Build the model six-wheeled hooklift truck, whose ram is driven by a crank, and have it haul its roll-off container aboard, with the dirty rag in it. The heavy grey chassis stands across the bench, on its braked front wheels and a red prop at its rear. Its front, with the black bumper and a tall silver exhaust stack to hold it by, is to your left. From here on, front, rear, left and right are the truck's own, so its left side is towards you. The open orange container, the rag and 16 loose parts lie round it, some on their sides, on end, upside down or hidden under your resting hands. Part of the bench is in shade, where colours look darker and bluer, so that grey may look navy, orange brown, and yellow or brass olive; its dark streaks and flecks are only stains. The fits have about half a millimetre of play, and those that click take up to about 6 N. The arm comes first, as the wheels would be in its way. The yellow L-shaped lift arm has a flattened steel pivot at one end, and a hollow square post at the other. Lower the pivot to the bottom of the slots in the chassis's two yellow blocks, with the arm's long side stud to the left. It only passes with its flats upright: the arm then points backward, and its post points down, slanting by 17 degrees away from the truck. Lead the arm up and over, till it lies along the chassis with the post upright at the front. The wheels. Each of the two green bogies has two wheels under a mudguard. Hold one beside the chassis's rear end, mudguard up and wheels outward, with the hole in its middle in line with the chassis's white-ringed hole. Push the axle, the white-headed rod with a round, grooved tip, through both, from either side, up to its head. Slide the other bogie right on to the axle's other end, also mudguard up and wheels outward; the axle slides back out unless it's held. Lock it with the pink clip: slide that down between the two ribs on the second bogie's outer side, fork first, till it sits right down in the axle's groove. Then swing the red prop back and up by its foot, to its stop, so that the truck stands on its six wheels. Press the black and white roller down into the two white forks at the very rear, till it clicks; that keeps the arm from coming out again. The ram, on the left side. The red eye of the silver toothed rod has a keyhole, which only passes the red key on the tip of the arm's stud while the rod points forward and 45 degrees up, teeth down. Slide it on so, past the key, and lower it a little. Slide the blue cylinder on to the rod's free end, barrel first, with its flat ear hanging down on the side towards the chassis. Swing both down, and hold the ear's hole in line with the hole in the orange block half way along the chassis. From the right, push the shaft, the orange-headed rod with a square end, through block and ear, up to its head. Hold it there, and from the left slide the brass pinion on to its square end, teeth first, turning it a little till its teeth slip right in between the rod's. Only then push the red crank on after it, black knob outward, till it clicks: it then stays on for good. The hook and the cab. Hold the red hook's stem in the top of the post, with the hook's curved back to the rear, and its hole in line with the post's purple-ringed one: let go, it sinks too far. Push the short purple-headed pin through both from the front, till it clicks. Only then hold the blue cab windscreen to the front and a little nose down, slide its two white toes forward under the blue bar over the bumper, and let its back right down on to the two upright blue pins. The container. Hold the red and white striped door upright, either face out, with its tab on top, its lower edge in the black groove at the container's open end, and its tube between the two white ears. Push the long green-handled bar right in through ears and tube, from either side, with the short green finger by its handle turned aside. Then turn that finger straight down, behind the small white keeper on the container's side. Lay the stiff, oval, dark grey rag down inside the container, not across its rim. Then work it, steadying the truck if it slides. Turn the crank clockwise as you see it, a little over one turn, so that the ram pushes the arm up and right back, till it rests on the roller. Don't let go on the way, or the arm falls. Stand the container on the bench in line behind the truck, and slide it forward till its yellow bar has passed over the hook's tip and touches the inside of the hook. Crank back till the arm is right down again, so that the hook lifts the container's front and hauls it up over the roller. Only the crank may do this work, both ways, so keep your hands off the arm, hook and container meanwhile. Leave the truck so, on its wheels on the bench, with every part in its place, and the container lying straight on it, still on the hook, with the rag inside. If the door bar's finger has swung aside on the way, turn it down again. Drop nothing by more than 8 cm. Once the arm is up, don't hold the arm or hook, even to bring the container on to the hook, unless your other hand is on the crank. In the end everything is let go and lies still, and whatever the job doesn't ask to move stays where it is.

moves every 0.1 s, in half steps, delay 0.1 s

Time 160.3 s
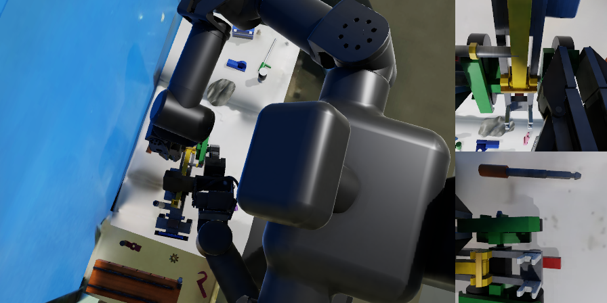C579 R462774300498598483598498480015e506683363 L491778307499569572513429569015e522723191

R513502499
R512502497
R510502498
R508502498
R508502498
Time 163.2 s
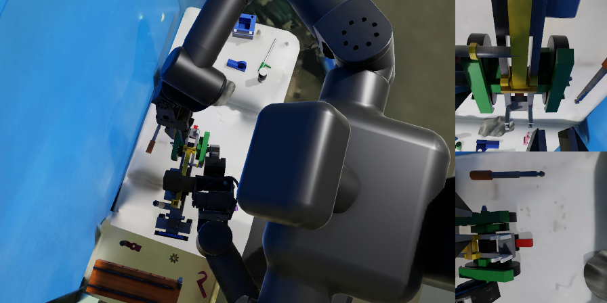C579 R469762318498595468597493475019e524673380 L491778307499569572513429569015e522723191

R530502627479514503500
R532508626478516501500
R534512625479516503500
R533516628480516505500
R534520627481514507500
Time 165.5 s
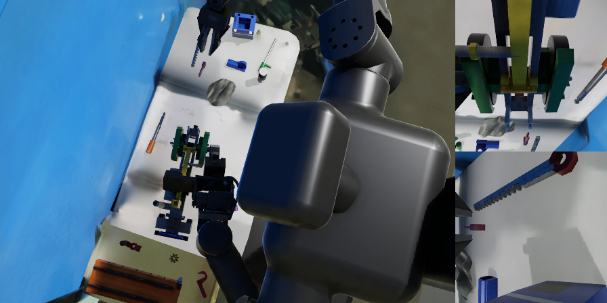C579 R485776378476576440593501464019e552674388 L491778307499569572513429569015e522723191

R497518488
R496516486
R495520485
R499518487
R500512491
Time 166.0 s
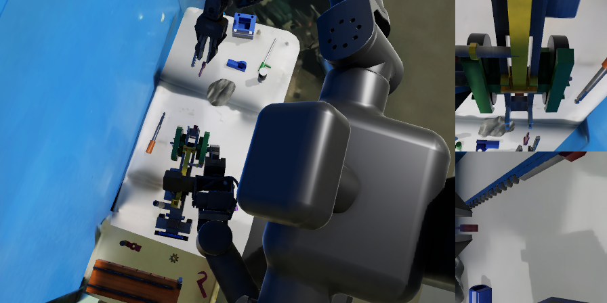C579 R483780375476577441593501464019e550676387 L491778307499569572513429569015e522723191

R499512494
R499510494
R500508496
R499504498500500500481
R502502499500500500481
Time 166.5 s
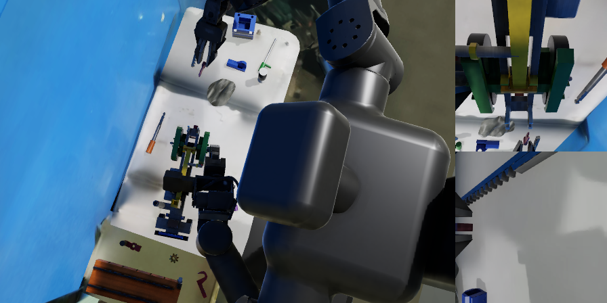C579 R483782373476577441593501463009e549677386 L491778307499569572513429569015e522723191

R503502501500500500491
R502500499500500500492
R501500502499500498492
hold
R502492499
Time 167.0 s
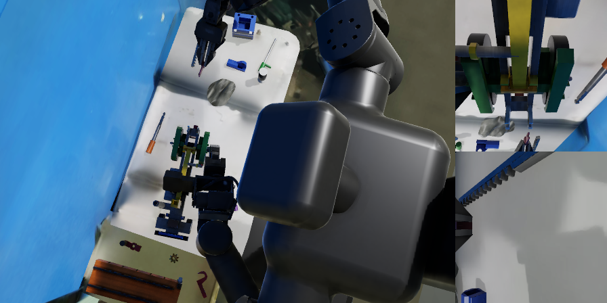C579 R483782373477577440593500464009e551676387 L491778307499569572513429569015e522723191

R505482497
R510456498
R514436496
R505454497
R497482497
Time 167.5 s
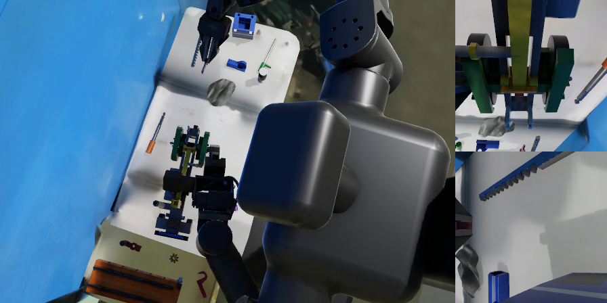C579 R486773373477577441593500463009e555671389 L491778307499569572513429569015e522723191

R498496496
hold
hold
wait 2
R492488493497508493492
R489478485491516484492
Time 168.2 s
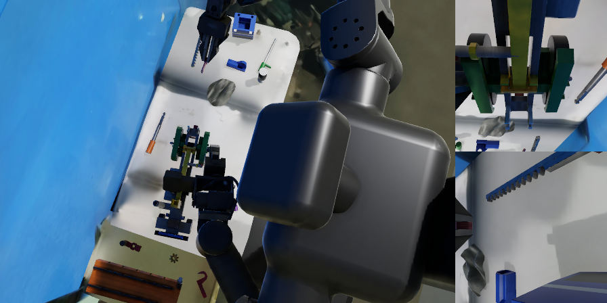C579 R485773372477577441592497461008e555669390 L491778307499569572513429569015e522723191

R474464468484526479492
R468460460481534473492
R457464440479540472492
R452472430478546471492
R452482421476544467492
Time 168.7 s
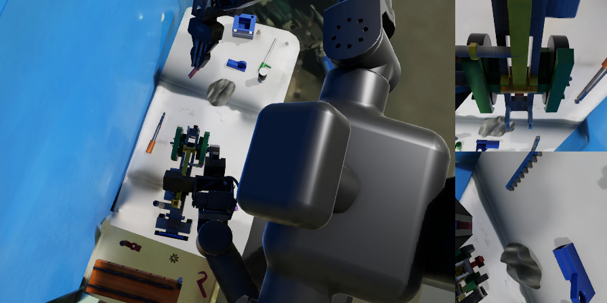C579 R476765359474571435564462433009e552668390 L491778307499569572513429569015e522723191

R453490422476540463492
R458496429480542461492
R461500434484546461492
R470500444489546461492
R478498446491548462492
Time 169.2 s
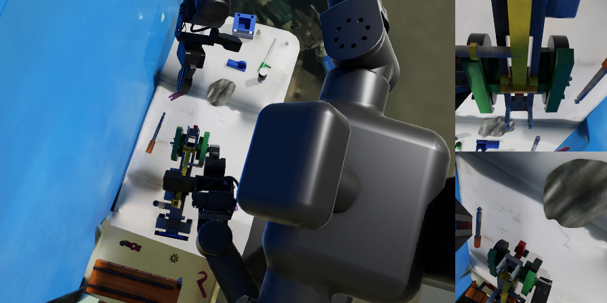C579 R467764342472571435518437424009e545671388 L491778307499569572513429569015e522723191

R485498454492548464492e498526490
R491498456492548464492e505528491
R493496457490552465492
R496494458490552465492
R502494462490550463492
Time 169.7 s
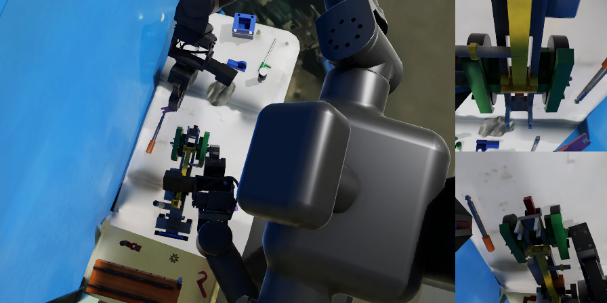C579 R463762331468577445460436435009e545676386 L491778307499569572513429569015e522723191

R502492462488550464492
R505492463486550465492
R505490463483548464492
R505490463480544461492
R502490462476540458492
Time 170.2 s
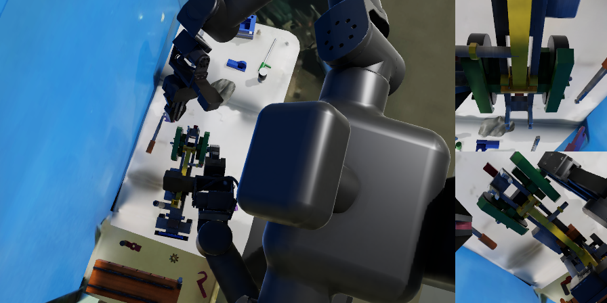C579 R463760323471580448417452472009e548679386 L491778307499569572513429569015e522723191

R498492461472536458492
R496492462468534460492e492532484
R496500471469530461492e496536482
R495506476466526465492
R495510485470520472492
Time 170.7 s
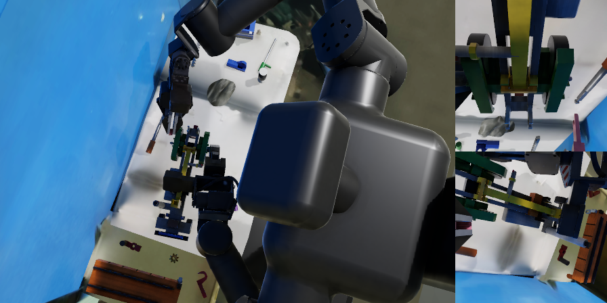C579 R462758314482571432402484509009e546684383 L491778307499569572513429569015e522723191

R498512490477516478492
R499508494484512485492
R500506496489508490492
R501506497493504494492
R502504499
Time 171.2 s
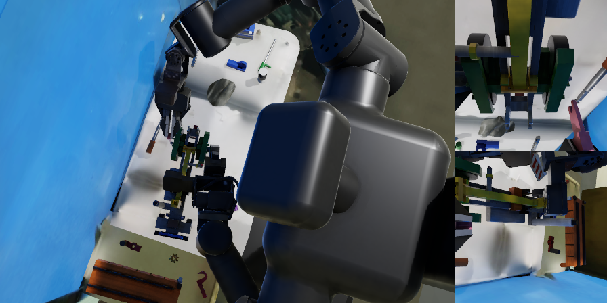C579 R462759312484564425402498519009e545688380 L491778307499569572513429569015e522723191

hold
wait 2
R500504496500498496492
R499506494501496493492
R497506495
R497508499
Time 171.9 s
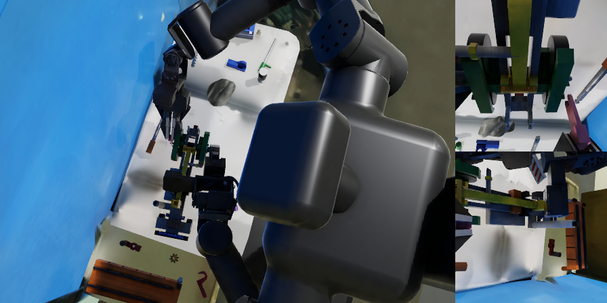C579 R462760311487564424402501518009e543689380 L491778307499569572513429569015e522723191

R498506501
hold
hold
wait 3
R500500500498498501492
R500504500
